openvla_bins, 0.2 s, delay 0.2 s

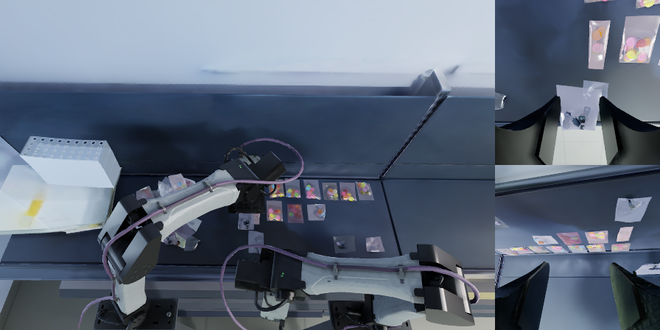R 97 237 784, 8 19 98, -98 -18 12, 67. L -3 126 856, 0 20 98, 100 1 0, 44. Camera 898, 2 -53 -85

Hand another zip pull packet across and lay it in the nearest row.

116 118 135 131 123 119 197 138 130 124 128 129 130 120
